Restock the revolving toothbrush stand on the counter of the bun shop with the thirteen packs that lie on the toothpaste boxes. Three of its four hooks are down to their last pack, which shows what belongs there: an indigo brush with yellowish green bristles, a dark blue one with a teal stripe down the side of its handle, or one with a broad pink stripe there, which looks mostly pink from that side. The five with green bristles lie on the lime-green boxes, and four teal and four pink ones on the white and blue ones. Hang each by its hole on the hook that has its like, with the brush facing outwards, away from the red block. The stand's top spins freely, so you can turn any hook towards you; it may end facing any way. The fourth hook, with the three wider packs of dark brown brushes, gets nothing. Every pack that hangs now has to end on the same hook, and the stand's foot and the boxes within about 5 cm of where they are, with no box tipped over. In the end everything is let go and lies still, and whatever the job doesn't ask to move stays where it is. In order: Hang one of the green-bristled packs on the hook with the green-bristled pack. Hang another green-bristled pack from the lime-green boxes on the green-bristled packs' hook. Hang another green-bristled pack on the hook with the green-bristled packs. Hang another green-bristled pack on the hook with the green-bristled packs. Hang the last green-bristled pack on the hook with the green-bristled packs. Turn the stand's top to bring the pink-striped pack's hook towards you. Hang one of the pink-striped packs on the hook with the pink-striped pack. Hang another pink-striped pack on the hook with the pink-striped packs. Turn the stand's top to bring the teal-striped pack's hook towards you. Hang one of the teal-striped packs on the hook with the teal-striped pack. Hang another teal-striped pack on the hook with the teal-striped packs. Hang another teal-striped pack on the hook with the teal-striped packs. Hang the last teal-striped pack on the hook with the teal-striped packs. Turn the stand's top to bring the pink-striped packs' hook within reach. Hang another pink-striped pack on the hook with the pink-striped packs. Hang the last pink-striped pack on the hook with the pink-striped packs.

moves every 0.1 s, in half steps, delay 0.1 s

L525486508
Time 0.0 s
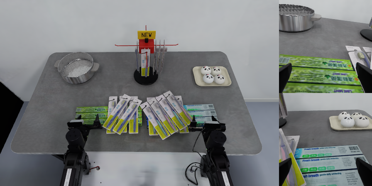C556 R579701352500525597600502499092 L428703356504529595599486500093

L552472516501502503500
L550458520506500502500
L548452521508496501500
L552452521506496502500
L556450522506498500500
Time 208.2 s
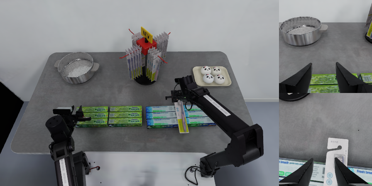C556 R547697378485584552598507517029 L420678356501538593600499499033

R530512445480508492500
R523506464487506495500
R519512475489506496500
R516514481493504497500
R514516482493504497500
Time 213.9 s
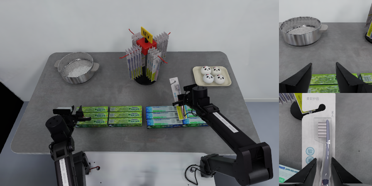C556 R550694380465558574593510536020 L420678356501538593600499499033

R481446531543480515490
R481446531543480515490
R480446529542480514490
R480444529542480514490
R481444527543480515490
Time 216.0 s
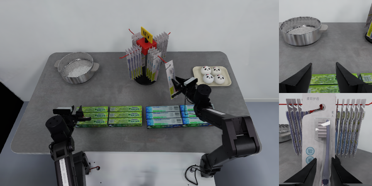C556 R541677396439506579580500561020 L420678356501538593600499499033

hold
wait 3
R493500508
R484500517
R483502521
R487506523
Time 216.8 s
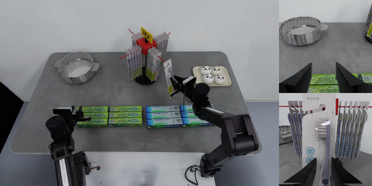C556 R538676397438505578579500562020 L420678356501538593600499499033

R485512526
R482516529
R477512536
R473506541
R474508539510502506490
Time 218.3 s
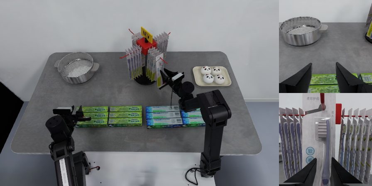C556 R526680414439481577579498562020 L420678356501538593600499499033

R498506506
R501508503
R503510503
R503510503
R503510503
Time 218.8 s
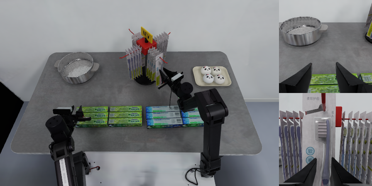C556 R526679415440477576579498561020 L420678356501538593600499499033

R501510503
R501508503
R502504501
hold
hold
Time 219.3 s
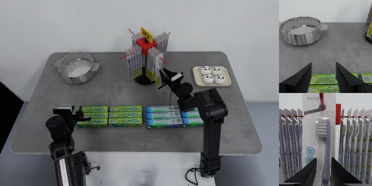C556 R526680415440478577579499561020 L420678356501538593600499499033

hold
hold
R500500500500500500514
R500500500500500500510
R500500500500500500507
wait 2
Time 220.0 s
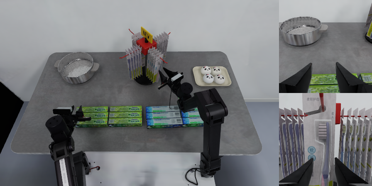C556 R526681415440478577579499561030 L420678356501538593600499499033

hold
R518500477
R534500451
R528492462
R524488460504500500520
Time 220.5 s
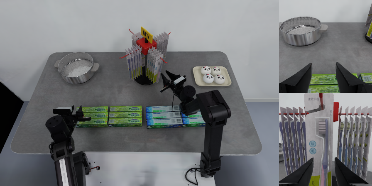C556 R530682410441479578580499560030 L420678356501538593600499499033

R526494452503498499520
R528492451503498499511
R516492470
R512494475502498501521
R512496475502498501521
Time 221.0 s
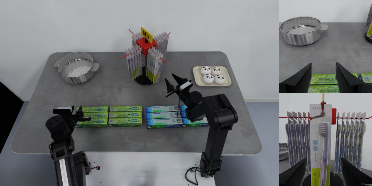C556 R536681401441479578580499560054 L420678356501538593600499499033

R514494475502498501511
R511494478
R507494481
R507496483
R507496483
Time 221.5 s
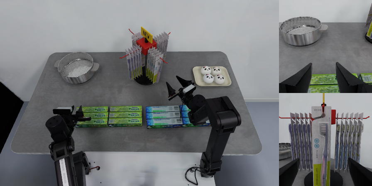C556 R539681397441479578580499560069 L420678356501538593600499499033

R506496485
R506494485
R504494491
R500496494
R497496497
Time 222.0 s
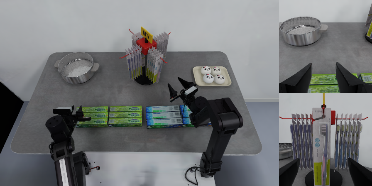C556 R541681394441479578580499560069 L420678356501538593600499499033

R497496497
R497496497
R497498497
hold
hold
hold
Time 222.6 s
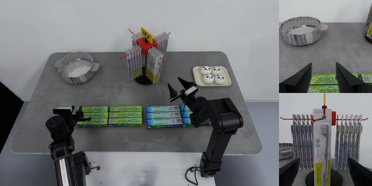C556 R541680394441478578580499561069 L420678356501538593600499499033

hold
hold
hold
hold
hold
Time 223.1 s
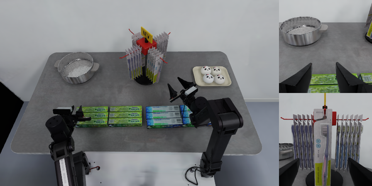C556 R540680394440478577579499561069 L420678356501538593600499499033

hold
hold
hold
hold
hold
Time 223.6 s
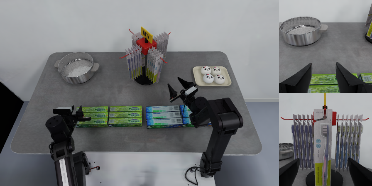C556 R540680394440478577579499561069 L420678356501538593600499499033

done
